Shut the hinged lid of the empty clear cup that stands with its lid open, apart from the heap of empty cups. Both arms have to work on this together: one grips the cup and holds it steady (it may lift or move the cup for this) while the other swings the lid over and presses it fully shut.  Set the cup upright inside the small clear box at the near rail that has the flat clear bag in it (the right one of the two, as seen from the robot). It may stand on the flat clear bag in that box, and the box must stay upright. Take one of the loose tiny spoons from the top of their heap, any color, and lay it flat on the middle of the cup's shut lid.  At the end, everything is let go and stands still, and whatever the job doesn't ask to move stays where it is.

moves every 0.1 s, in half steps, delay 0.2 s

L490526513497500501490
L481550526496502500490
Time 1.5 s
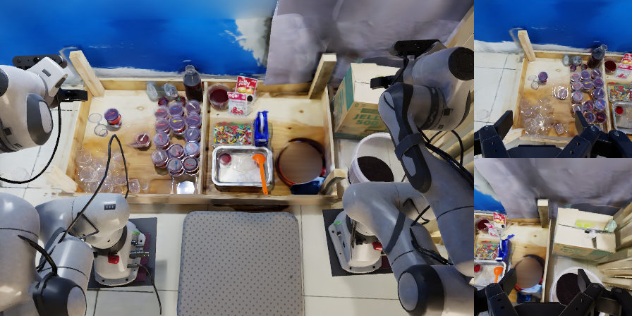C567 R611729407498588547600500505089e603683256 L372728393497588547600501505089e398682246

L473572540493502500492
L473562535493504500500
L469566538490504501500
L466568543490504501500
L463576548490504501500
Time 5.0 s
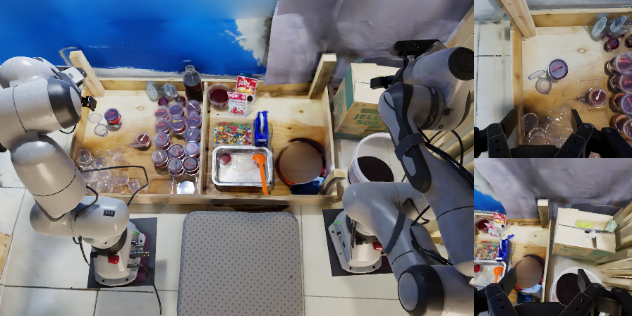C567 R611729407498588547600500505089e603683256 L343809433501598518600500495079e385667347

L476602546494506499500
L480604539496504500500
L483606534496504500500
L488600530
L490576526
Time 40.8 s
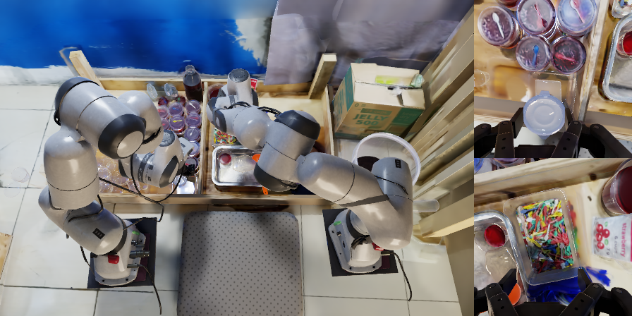C567 R499845436501600501520499598089e529711344 L439842371500600499599501511061e423672345

R496500495 L507520504503508499490
R496500495 L509514505504506498490
R498498496 L509510505504504498490
L507510504
L506508506
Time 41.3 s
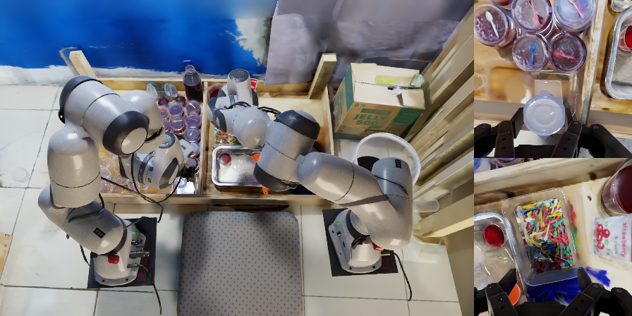C567 R498846436501600500520500598089e529711344 L438844370499600499600501508061e423674348

L504508505
L503506502
L502504501
hold
R499496497
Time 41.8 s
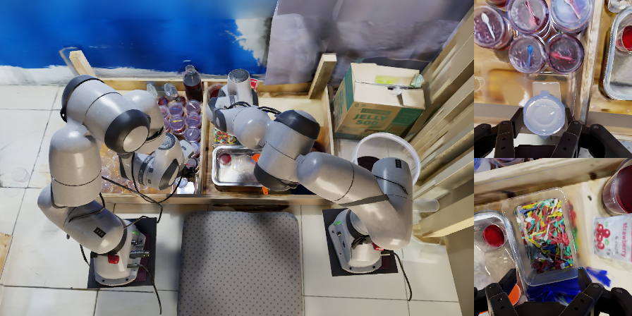C567 R499846436501600500520500598089e529711344 L439845371500600500600500506061e424675349

hold
hold
hold
hold
hold
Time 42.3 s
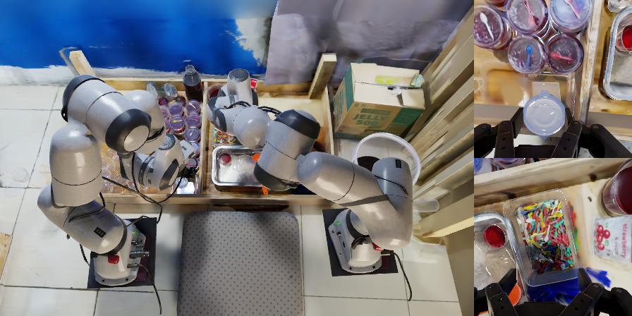C567 R498845436500600500520500598089e529711344 L439845371500600500600500506061e424676350

R504502498
R481522501500510500460 L503524499500502500490
R459542504500522500460 L507550500
R458540508500520500460 L507552500
R449556517501524498460 L503568499
R449564521502526497460 L502572501
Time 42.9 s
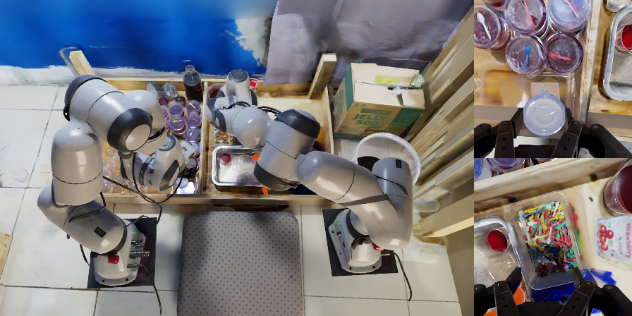C567 R495847435499600499527501596068e529713345 L440848371501600501600499505061e425679352

R451562521502524497460 L502564501
R459566520500518496469 L502560501
R465564517499514497479 L502550501
R471562514499512497488 L503542502
R477552512500508500500 L503532502
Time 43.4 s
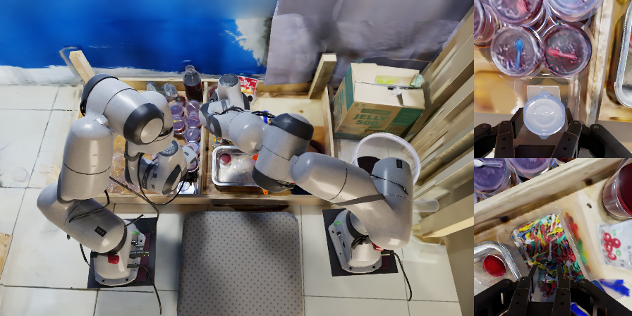C567 R488854436500600500540500592022e527720347 L440858371500600500600500505061e429688360

R483548509e499548518 L502526501
R487542506 L502522501
R489540507 L499520502
R491540511 L499520502
R494540510 L499520502
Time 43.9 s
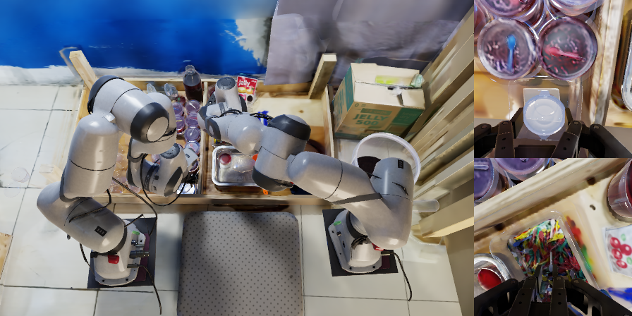C567 R486860437499600499543501590019e527726349 L440862371500600500600500505061e430693363

R494542510 L500520500
R494538510 L500516500
R494532510 L500512500
R494526510 L500508500
R492524509 L500506500
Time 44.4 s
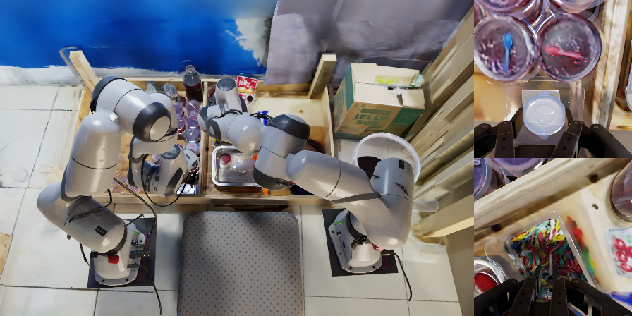C567 R486863437499600498543502590019e527728350 L440864371500600500600500506061e431695365

R492522509 L500504500
R495522509
R496522507
R499516506
R497508505
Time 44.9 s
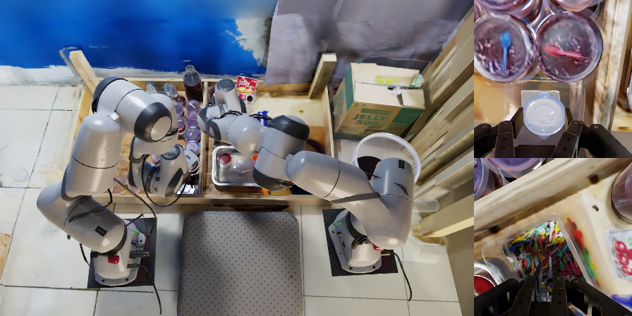C567 R485864437500600499543501590019e527729350 L440865371500600500600500505061e431696365

R498500503
R498494503
R501494503
R502494501
R502498497
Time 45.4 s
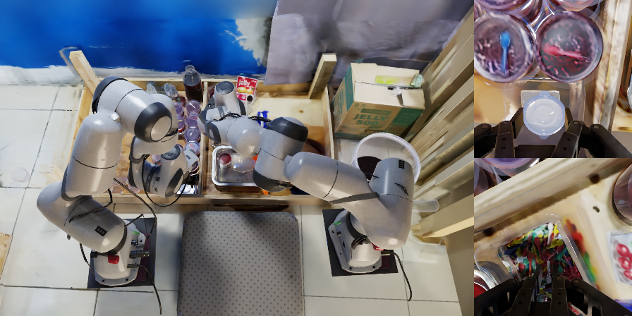C567 R485866438500600500543500590019e527732350 L440865371500600500600500505061e431696365

R501498494
R501498494
R501498494
R501498494
R501498494
R501498494
R501498494
R503498495
R503498495
R504498498
R504498498
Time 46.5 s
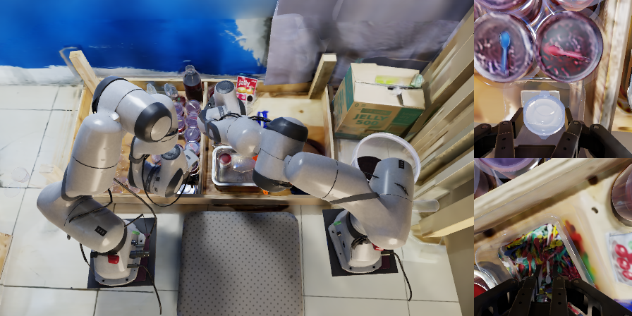C567 R485866438500600500543500590019e527732350 L440865371500600500600500505061e431696365

R504498498
hold
hold
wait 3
R499504502 L500500500500502500514
R501510503 L500500500500502500507
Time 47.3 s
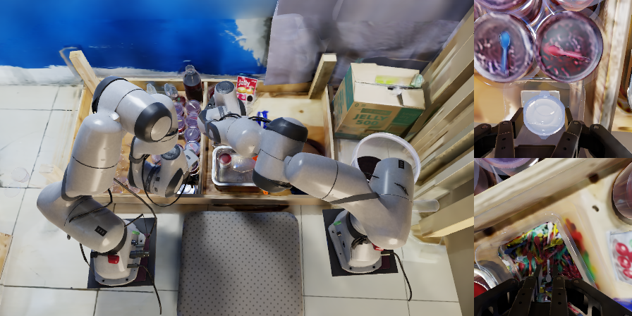C567 R485866438500600500543500590019e527732350 L440865371500600500600500505061e431696365

R501514503 L500500500500500500507
R500516504
R498518503
R498520503
R498520503
R498522503
R497524505
R495524504
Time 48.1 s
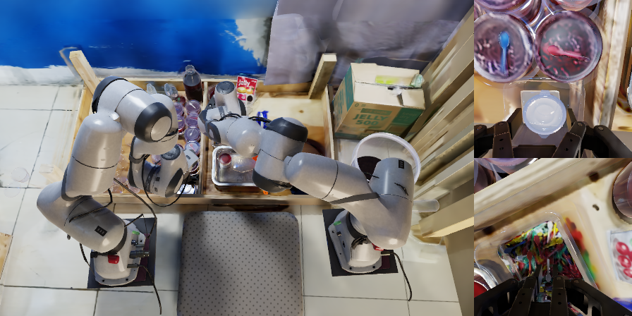C567 R486866438500600500543500590019e527732350 L440865371500600500600500505068e431696365

R495524504
R493526505
R492526507
R492526507
R491524508
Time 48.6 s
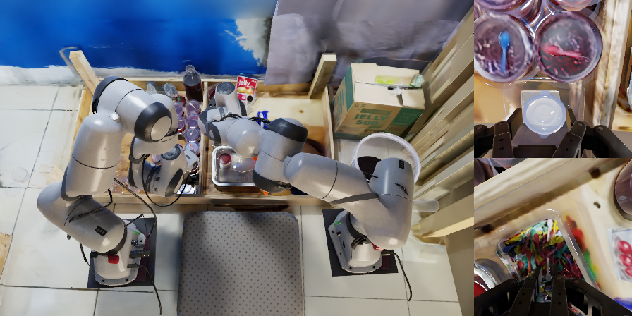C567 R486867437501600500543500590019e527732350 L440865371500600500600500505068e431696365

R490522510
R488520509
R488520509
R490518510
R493514512
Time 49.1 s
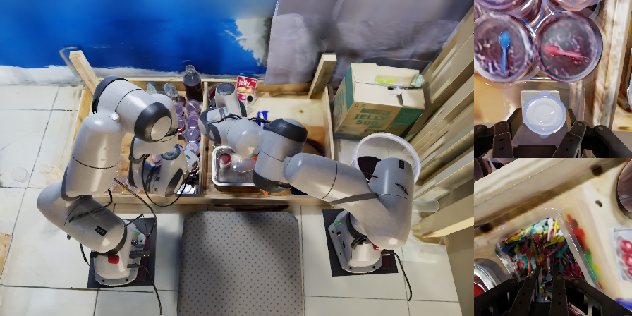C567 R486868437501600500543500590019e527733350 L440865371500600500600500505068e431696365

R496508511
R500500500500500500500
hold
hold
hold
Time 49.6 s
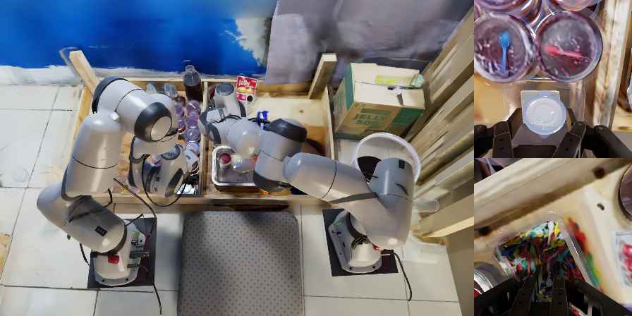C567 R485869437500600500543500590019e527734351 L440865371500600500600500505068e431696365

R502502497500500500482 L500476500
R502506497500500500482 L500452500
R502506497500500500484 L500426500
R504506498500500500494 L498406496
R504474498500500500495 L492378493
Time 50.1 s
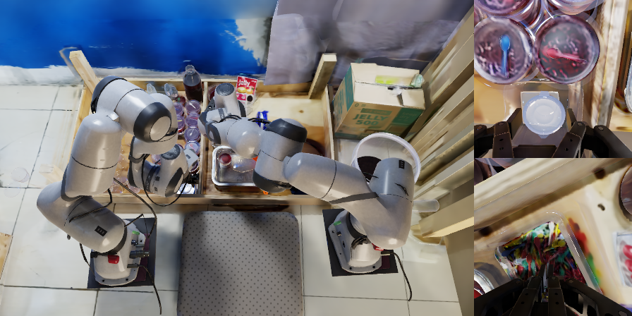C567 R485869437500600499543501590006e527734351 L441863372501600501600499505068e430694364

R504444498500500500495 L486358492
R500410493500500500495 L466356503
R500380484 L448362514
R497370466 L430394522
R498374451 L420424528
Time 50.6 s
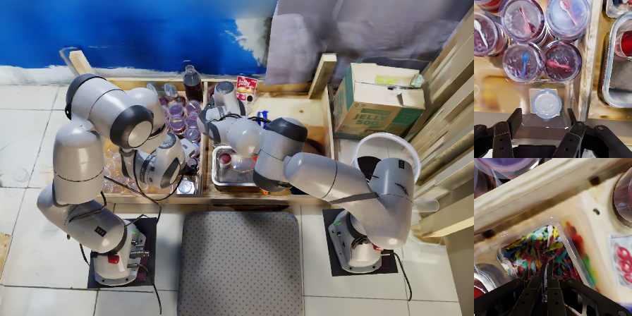C567 R483863439498600501543500590006e527730349 L438843376501600501600499506068e422676351

R502386441497500494495e506392453 L417448528496504502500
R499410430495500493495e506406450 L415464532495506501500
R493430420495502493495 L415472536496506500500
R487444414497504494495 L417472540496506500500
R498460432498506492495 L441478526496506500500
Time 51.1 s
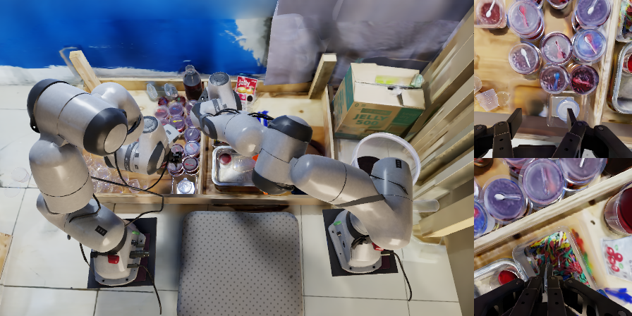C567 R477846433497600500540501591006e526718343 L423834384500600502600500507068e411666342

R493470427498506492495 L446478526496506500500
R488474424500506493495 L447476532494506499500
R481476417500506493495 L438474540494506499500
R486476432500506493495 L448478535496504500500
R482476430501506494495e504464461 L444476537496504500500
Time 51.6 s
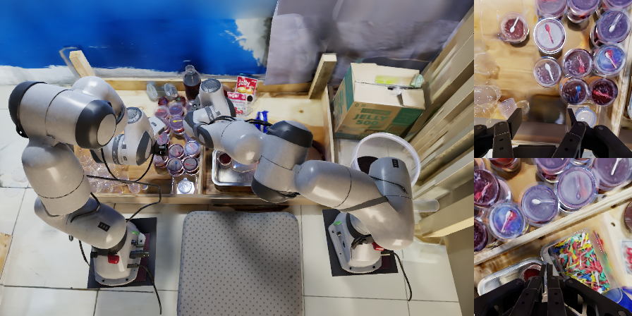C567 R470843420497600499540502591006e526714336 L411831391500600502600500507068e405665343

R480476426501506494495e505464464 L442478536496506500500
R472476420501506494495 L435476541495506497500
R480478433503506495495 L446478534495506497500
R477478432503506495495 L442478536495506497500
R475480428502506497495 L441476538496506500500
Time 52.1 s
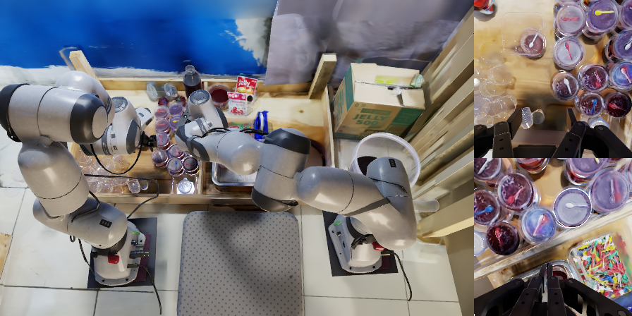C567 R462842408499600498540502592006e525712330 L399828399500600502600500508068e400664343

R469480422502506497495 L434476543496506500500
R479480437502506497495 L449478533496504500500
R475480435505506496495 L468484519494504499500
R472482433505506496495 L490490506494506499500
R464482426505506496495e506480473 L501494498494506499500
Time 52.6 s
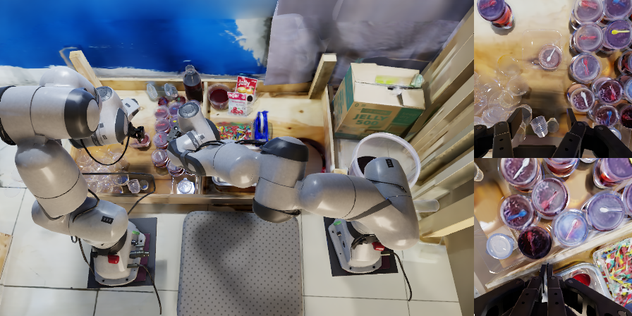C567 R455842395499600498541502591006e524712324 L388825406499600503600501508068e396664344

R471482442504504498495e506480481 L502494497495506497500
R468492443504504498495 L503494495495506497500
R468500447504506498495 L503494495495506497500
R468506447504506498495 L504494498
R476506461505506496495 L503494499
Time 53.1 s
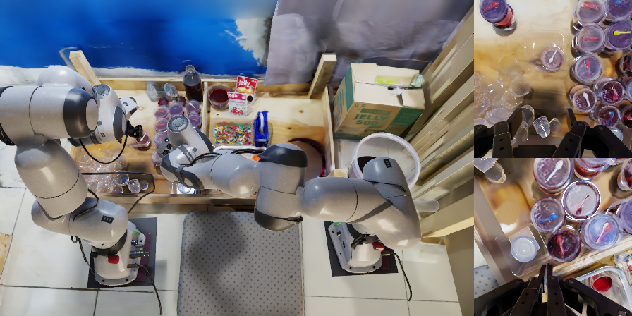C567 R448842384499600498540502591006e524712319 L388825406500600501600500507068e395664344

R480516470505504496495 L502496501
R486520480507504495495
R487524486507504495495
R488522489507504495495
R489518491506504497495
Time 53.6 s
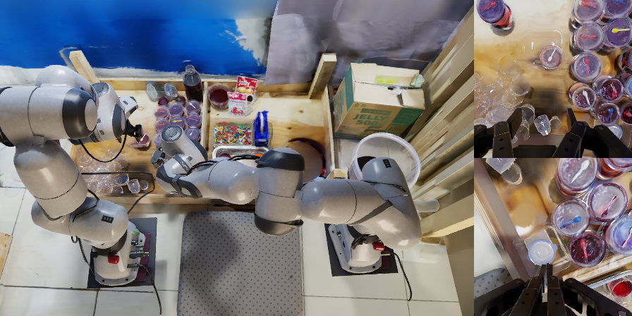C567 R443845375499600497541504591006e523714317 L388825406500600500600500505068e395664343

R489514491506504497495
R491510492506504497495
R490510494506504497495
R491510492506506497495
R493508496506506497495
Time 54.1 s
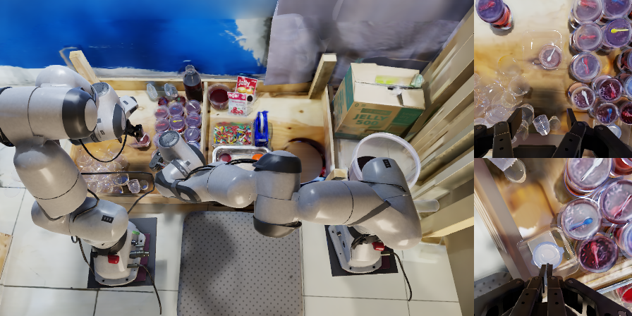C567 R440848373499600497541503591006e522717317 L388825406501600500600499505068e395664343

R497504498506504497495
R499500502506504497495
R501498503506504497495
R502496504506504497495
R502496504506504497495
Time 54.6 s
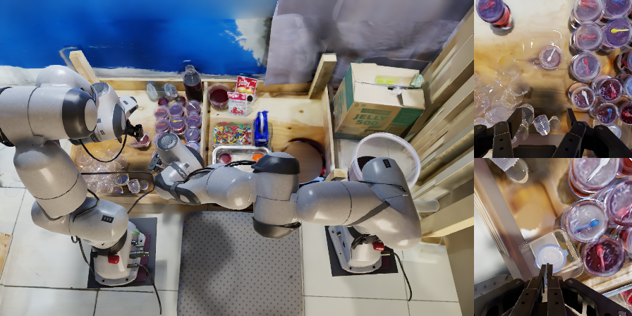C567 R439850372499600497541503591006e522719317 L388825406501600500600499505068e395664343

R502498504506504497495
hold
hold
R502498504
R504498505
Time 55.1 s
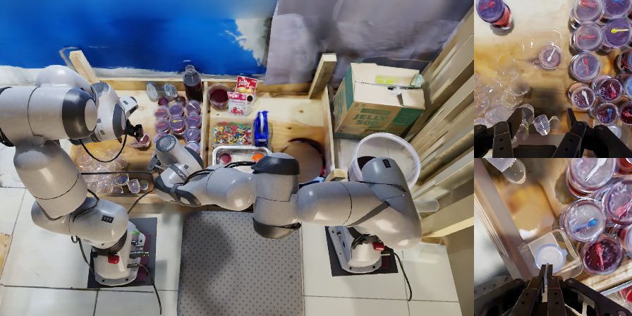C567 R439850372500600499543501590006e522719316 L388825406501600500600499505068e395664343

R504500505
R503500502
hold
hold
hold
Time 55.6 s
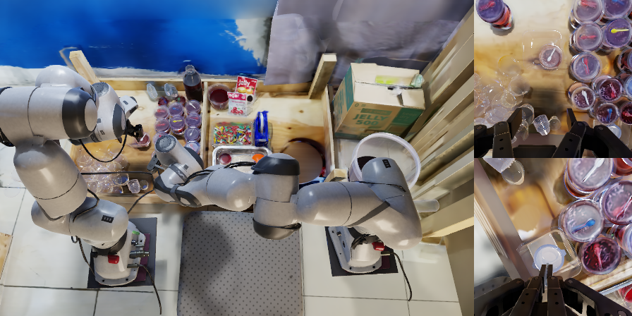C567 R439850372501600500543500590006e522719316 L388825406501600500600499505068e395664343

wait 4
R499518502
R496532500
R493542500
R487546499
R482542499
R479536497
R476526498494500506495
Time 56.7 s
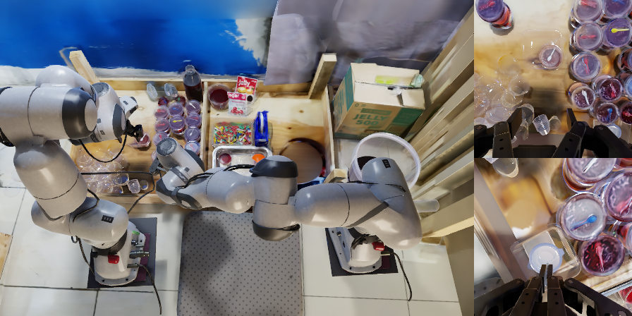C567 R441855373503600502542497591006e521722316 L388825406501600500600499505068e395664343

R476524498494502506495
R476522498494502506495
R479524497494502506495
R479524497493502508495
R480520495493502508495
